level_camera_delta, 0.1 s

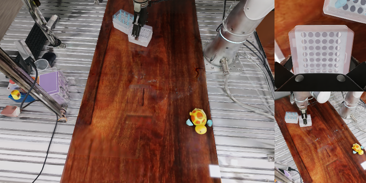R 14 652 693, 0 100 0, 40 0 92, 96. Camera 691, 0 89 45, 100 0 0

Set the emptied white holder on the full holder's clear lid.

R502509501500500500501
